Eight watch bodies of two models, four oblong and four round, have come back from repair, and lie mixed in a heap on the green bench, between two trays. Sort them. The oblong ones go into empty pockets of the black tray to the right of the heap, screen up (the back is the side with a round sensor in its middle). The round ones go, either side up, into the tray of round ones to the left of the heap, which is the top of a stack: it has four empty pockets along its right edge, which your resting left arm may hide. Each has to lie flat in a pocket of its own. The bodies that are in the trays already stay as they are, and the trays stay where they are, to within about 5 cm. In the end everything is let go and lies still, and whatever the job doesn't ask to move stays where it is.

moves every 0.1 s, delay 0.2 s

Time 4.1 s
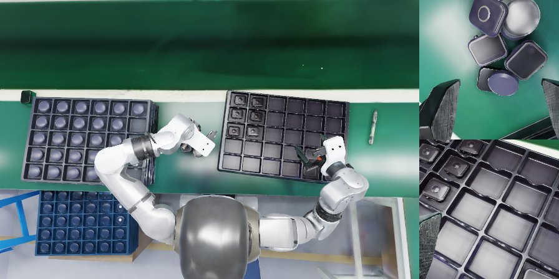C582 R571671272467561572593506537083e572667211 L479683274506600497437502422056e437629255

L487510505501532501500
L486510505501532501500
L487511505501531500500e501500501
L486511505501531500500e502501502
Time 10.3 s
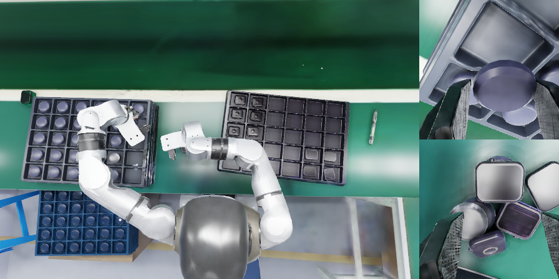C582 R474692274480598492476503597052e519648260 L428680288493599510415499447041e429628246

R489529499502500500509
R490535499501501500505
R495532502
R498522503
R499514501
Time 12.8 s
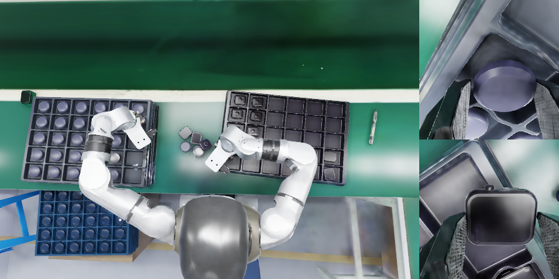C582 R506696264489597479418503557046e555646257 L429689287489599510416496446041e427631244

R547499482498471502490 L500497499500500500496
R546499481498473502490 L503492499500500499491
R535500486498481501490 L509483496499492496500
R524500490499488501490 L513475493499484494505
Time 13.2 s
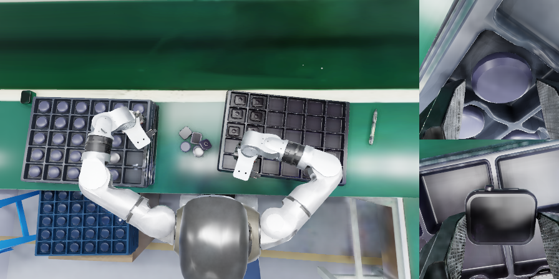C582 R525696258497597476402503521046e567640250 L429689287488599510416495446043e427630244

R511500495499495501490 L521480489500476492507
R506499498 L527488486499472490505
L530495485499470490500
L530498486499469489500
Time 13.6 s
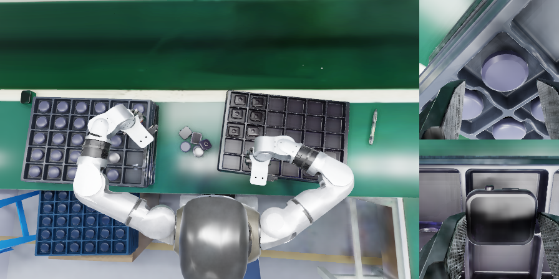C582 R531697255500597476400502509046e571638246 L434682283493599507431500428050e425628240

Re499493501 L528500487499467490500
Re499493501 L527502487499467490500
L526504487500466490500
R499500497 L525506487500465489500
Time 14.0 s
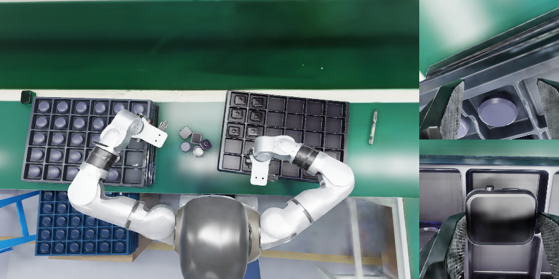C582 R531696256500597476400502509046e571637246 L444682280501600505459505409050e424627237

L524509487499463489500
L523511486498462489500
L522513486498465490500
L521514486498468491500
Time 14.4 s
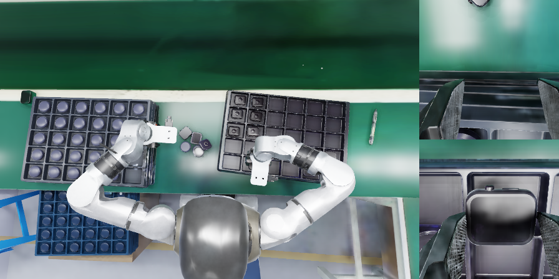C582 R531697255499597475401502510046e571636246 L453684276512599508501508400050e424627237

L519514487498473492500
L518512487498475493500
L518512488499478493500
L520513488498479493500
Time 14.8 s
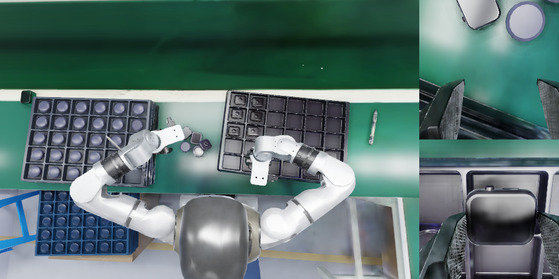C582 R531696255499597475401502511046e571636246 L460689273518597513539505408050e424629239

L518512490499484495500e500513504
L516509492499488495500e500512503
L509503496500493497500
Re499495501 L505499500501497498500
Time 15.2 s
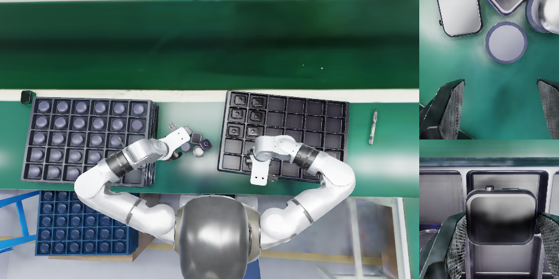C582 R531696255499597475401502511046e571636246 L466695269521597516560500420050e425632240

Re499495501 L503499499
L502500499
R501501498 L501500498
L501500498
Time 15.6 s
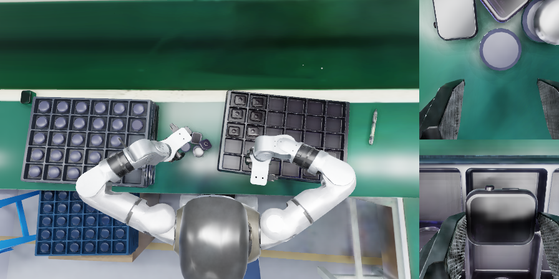C582 R531696255499597475401502511046e570635246 L467695270522596518564500423050e424634240

hold
hold
hold
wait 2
R496510501 L503511505
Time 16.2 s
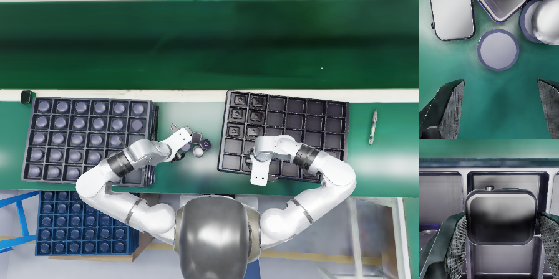C582 R531696255499597475401502511046e570635246 L468695269522596517563499423050e425634241

R493519502502500499490 L507522509
R495524504 L508529512
R500522504503500498490 L505530512502499501500
R502516503 L502522509
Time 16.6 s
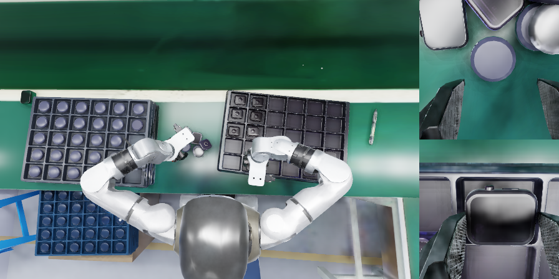C582 R529701255499597475401502510046e569637248 L470701270523596516563497422050e426638243

R502512503 L500515507
R501507502 L500508505
R501505501 L500507503
R501503501500500500514 L500504501
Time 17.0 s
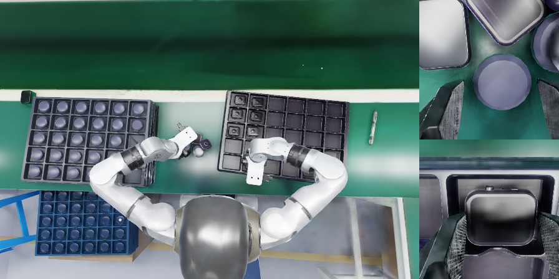C582 R529705255500597476401502510046e568640249 L471707272523596517564499423050e427642245

R501502501 L500503501
R501497501500500500496 L500502500501501501484
R498493501500500500494 L500502500501501501484
R489482504500510501505 L500492500501501501492
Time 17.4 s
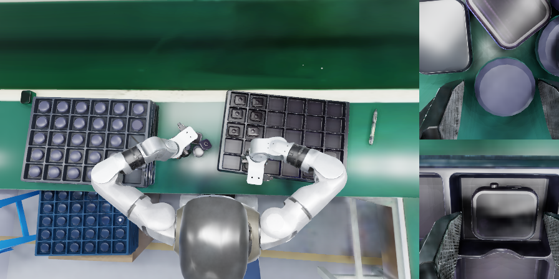C582 R530705256500597476401503510053e568640249 L471708273523596518564499423046e428642246

R480474508499519502508 L500482500500501501493
R468479512499531504509 L493461499499499500493
R462488515498538505505 L485446499499496500493
R460494516498542505500 L469444497498493500490
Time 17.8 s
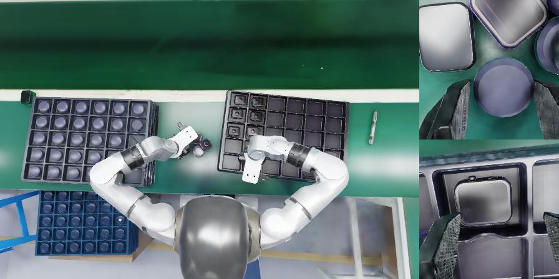C582 R524699259493597477404500529057e567639250 L470702274521596519564501423041e427638244

R463496518498543505500e488516509 L459450494497492499490
R466497517498543505500e487519508 L450464496498491500504
R468496518499543505500 L448475500499492501500
R469495519500542505500 L443487502500492501490
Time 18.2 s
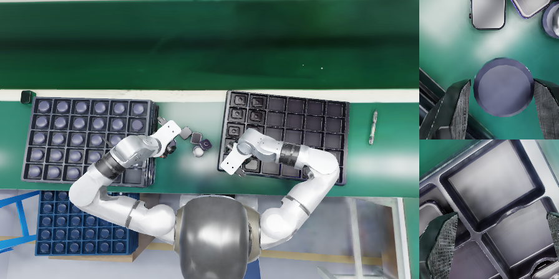C582 R513698263479596480426498567060e563642253 L459685273521596519571499430041e423629236

R471496517499542504500 L437494503500492501490
R473496516498542504500 L443499504501494501504
R474496517499542504500 L451501504501496502500
R480496516499535503500 L471500503501498502490
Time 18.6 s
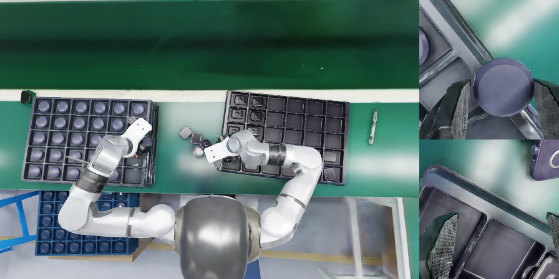C582 R500698269465594494473496596060e555651256 L437680273519596520579498438041e421626225

R487496516500529502500 L485500502
R492496515500522501500 L494499500500499501504
R492498507499516501500 L496500500
R490498504498514502500 L496500500500499501490
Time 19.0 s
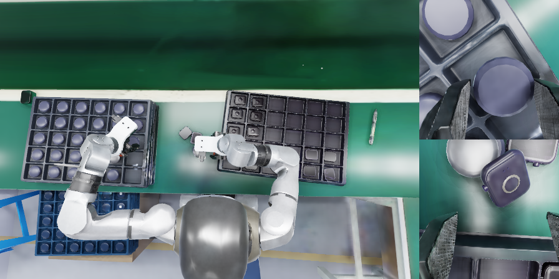C582 R495697273463592508510496599060e546658257 L431681274518596521579498439041e421625223

R487498503498514503500 L496500500
R485497504498515503500 L496500500500499501504
R484497505498516503500 L497500500
R482497506498518504500
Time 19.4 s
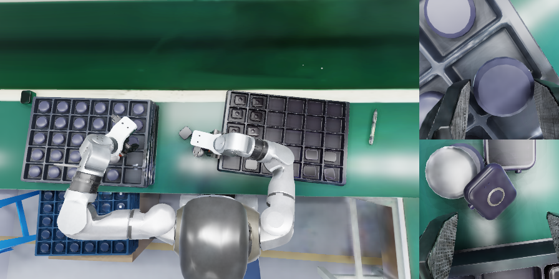C582 R492697275464592514527496596060e541659257 L430681274517596521580499439041e421625223

R481497508498520504500 L500500500500500500490
R472497512498527505500e479499501
R464497515497532505500e472498500 L500500500500500500504
R468498513497527504500
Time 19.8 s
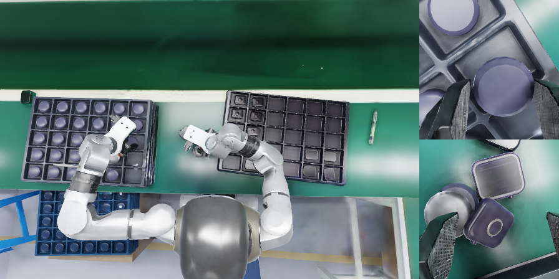C582 R486697277464591521546497589060e535661257 L430681274517596521580499440041e421625223

R476500508497518503500 L500500500500500500490
R490499508500510501500
R494498504501504501500e492502497 L500500500500500500504
R497498502
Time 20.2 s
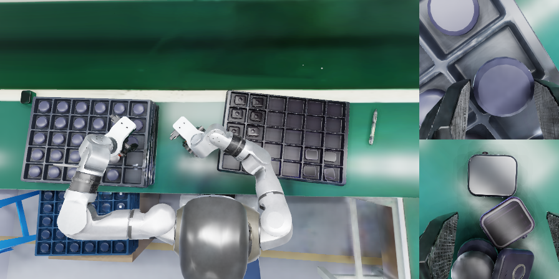C582 R476697281468590528570503571060e527660256 L430681274517596521580499440041e421625223

R497498501 L500500500500500500490
R498498501
R497498499 L500500500500500500504
R497498499
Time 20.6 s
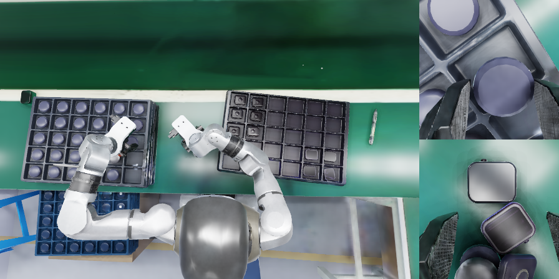C582 R476697282468590529571502570060e526661256 L430681274517596521580499440041e421625223

R498498500 L500500500500500500490
hold
L500500500500500500504
hold
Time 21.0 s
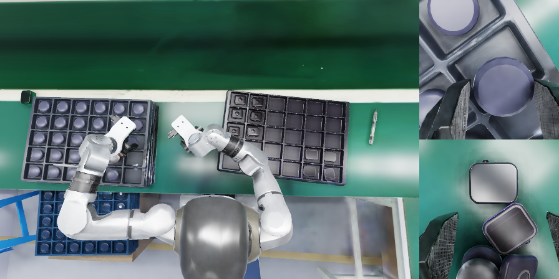C582 R476696281468590530571502570060e526661256 L430681274517596521580499440041e421625223

L500500500500500500490
R494511503500500499500
R489522506499500499500 L500500500500500500504
R490531509
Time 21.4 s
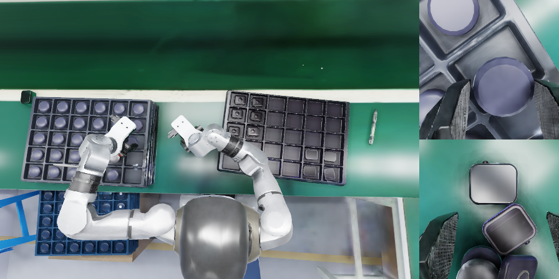C582 R475697282467590529570502571060e524660256 L430681274517596521580499440041e421625223

R494534512499502497500
R497526510 L500500500500500500490
R500519508
R501512505 L500500500500500500504
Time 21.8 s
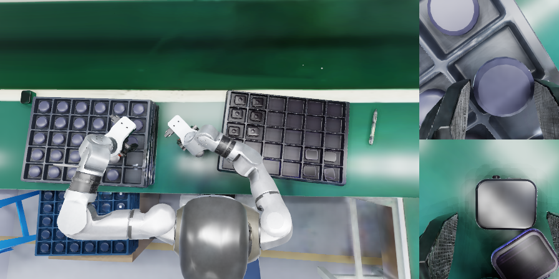C582 R470706284469591528571503571060e521659255 L430681274517596521580499440041e421625223

R501508504
R501505503501500500492 L500500500500500500490
R502504502501500500492
R502503501500500499482 L500500500500500500504
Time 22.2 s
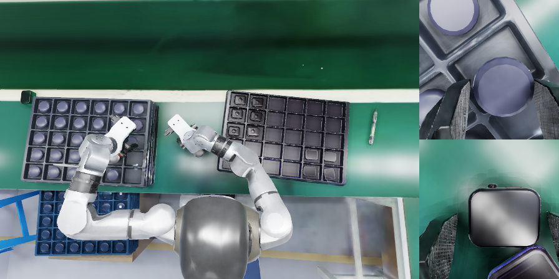C582 R470709285469591528571502570058e519658255 L430681274517596521580499440041e421625223

R502503500500500499486
R503499501500501499492 L501510504500499498490
R503495500500501499493 L501520509500498497490
R508481497499495499493 L502521508500499497504
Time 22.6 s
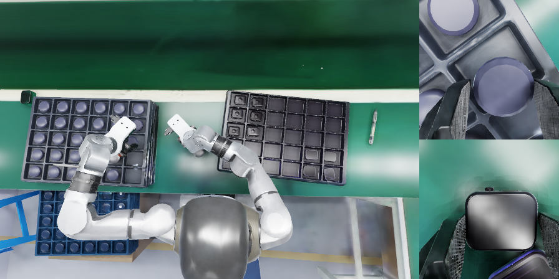C582 R470709285469591529571502571047e520658256 L429681274517596521580499440041e421626223

R511469494498489500490 L502516505
R526469488499479501490 L501508502501500499490
R536475480499471501490 L503504501
R538483479499470501490 L503501501500500498514
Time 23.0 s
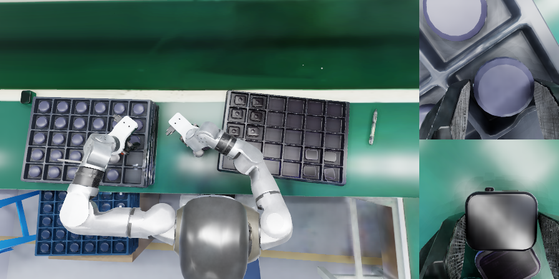C582 R475701285467591526563501578047e526656258 L429688276518596521581498441041e421627225

R530487476498470501490 L503501500
R527492482499473500490 L502497500500500499496
R525492486500475500490 L503493500500500499490
R524494487500475501490 L510483501499502500500
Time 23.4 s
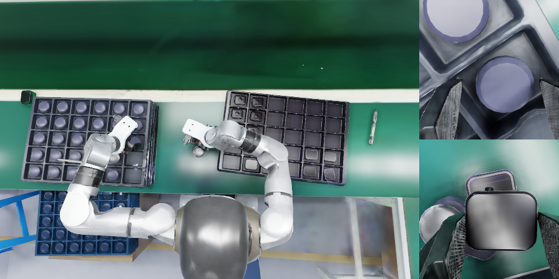C582 R487696280460591513536503593046e539653260 L429688276518596522581498441051e421627225

R525495487500474501490 L515474502498503502500
R529497486500470501490 L532480502494506506500
R531498484500466501490 L547490501491508508500
R534500484501464502490 L552498500489509510500
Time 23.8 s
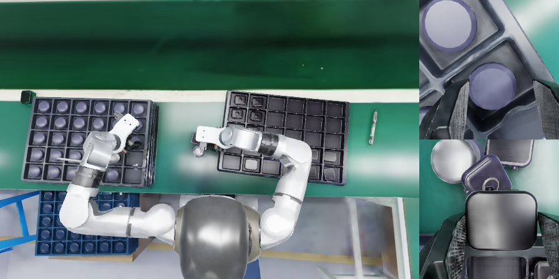C582 R498694275458591497502504600046e553644259 L435681277518597519579497439043e422627230

R535501484501462501490 L547501498489508510500
R536502485501462501490 L543502498489508510500
R536503486501463501490 L540502498488507510500
R539504489501465501490 L544507496486508511500
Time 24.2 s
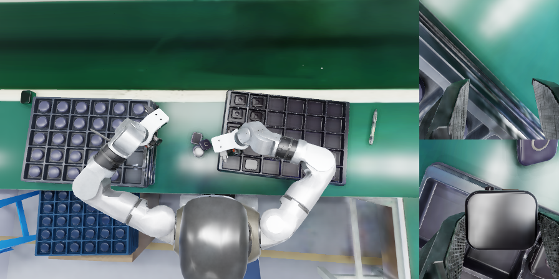C582 R509694269461590479459504591046e563638254 L454681279508599507569499428043e430628245

R540505488501466500490 L547513495484509512500
R542504488501466500490e511507488 L548514497485509512500
R543504488501466500490e510507489 L546514501487508512500
R546503489502467501490 L540515503490506510500
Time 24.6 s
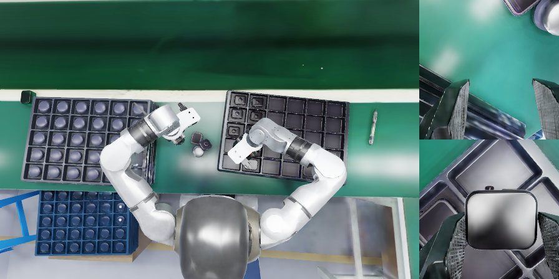C582 R521696263473589463425504566047e567638250 L473685278493599489558495419043e449625259

R548503489502467501490 L533515508494505510500
R551504486501469500490 L529513510497503508500
R552505485501471500490 L527512512498503507500
R542504488500481500490 L519508512500502505500
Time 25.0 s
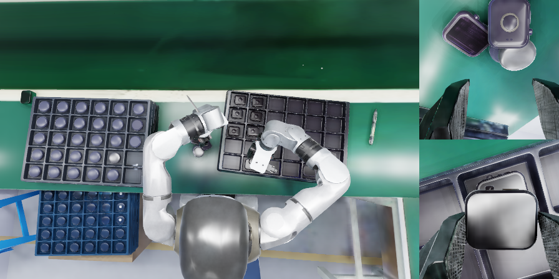C582 R534697258486589457406502534047e570640246 L487691276483596477551488415043e470628264

R530503491500488500490 L511504513502501504500
R517501496500496500490e502494498 L502500511503499503500
R509500499e501494499 L498498509503499503500
R505501500 L496496507503500502500
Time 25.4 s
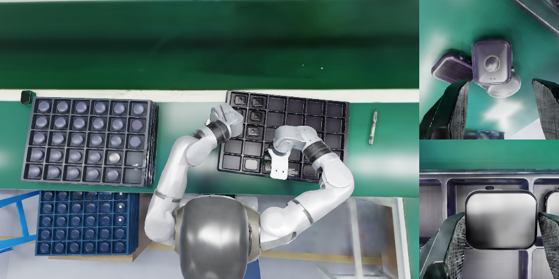C582 R546698254496589455400501510047e572640244 L496695276479594473548486414043e484633261

R505501499499503499490 L496497506503501502500
R504501500500503499490 L496497505503501502500
R504501500 L497497505503500502500
R502500501 L498497504
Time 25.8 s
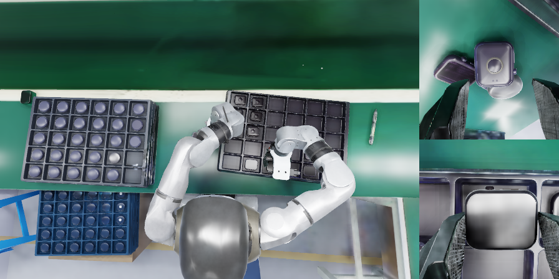C582 R547698253497589455400501508047e572639244 L496695277478594474549487414043e485634261

R502500501 L498498503
L499499502
hold
hold
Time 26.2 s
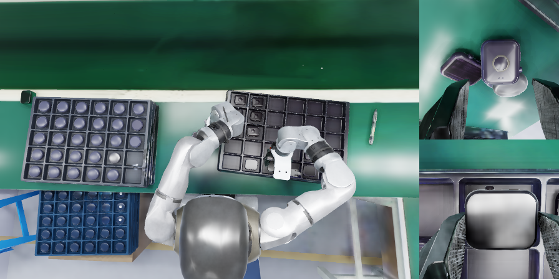C582 R548699253497589455401502510047e572639244 L495695278477594475549489413043e485633261

hold
R499511499503500498490 L497498499502500497500
R498522498507500497490 L495497497503500494500
R499522499506498497490 L496497491502499490500
R499516502504498498490 L500497488503501488500
R500508503 L500497487503501486500
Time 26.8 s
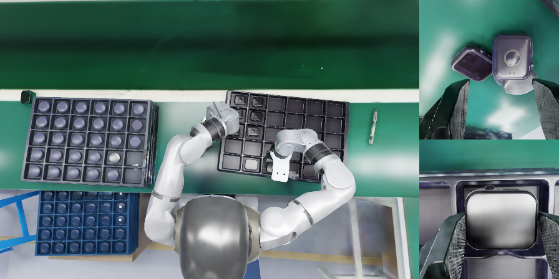C582 R548704252498591459401504512047e573640243 L492694280481596481550493414043e477631263

R500505501 L502495487504502484500e457491501
R500502501501499500514 L501494487505502483500e456488496
L501494485505501482500
R499492500500498502496 L503498486502501488500
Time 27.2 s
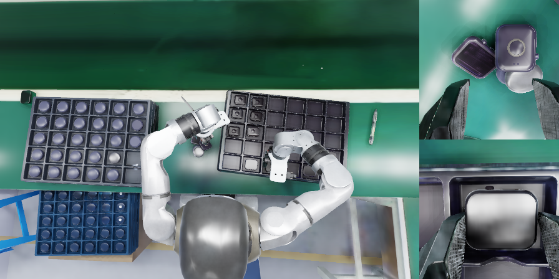C582 R548706253499592460401504511049e573641243 L488692278496599489551492414043e462629264

R500483499499498503500 L508498490499502493500
R508474494498497506500 L511499494499503496500
R516470487497495507500 L508499496499502496500
R503473494499498502500 L507498497499501497500
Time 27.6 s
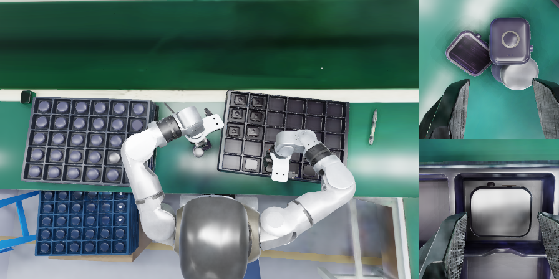C582 R549703253498592461401502511047e573640242 L486692276503600491550490414043e454627263

R484478505501501496500 L507498497499501497500
R481488505500502495500 L505499498
R491496499498502497500 L503499498
R498499497 L502500499
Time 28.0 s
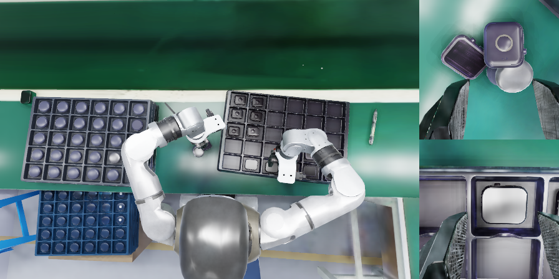C582 R549694254498592462400502510047e575634240 L487691275505599490549489413043e454627263

R498499498
R498500498
R499500499
hold
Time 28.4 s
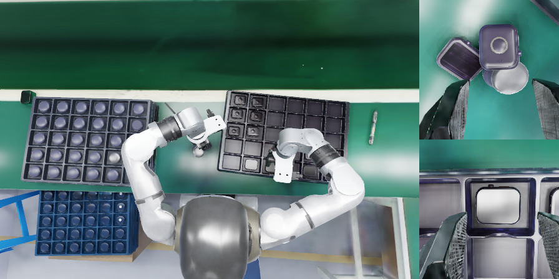C582 R548693253499592460401504511047e574634241 L488691275506599489548488413043e454627263

hold
hold
hold
L501514499500499500508
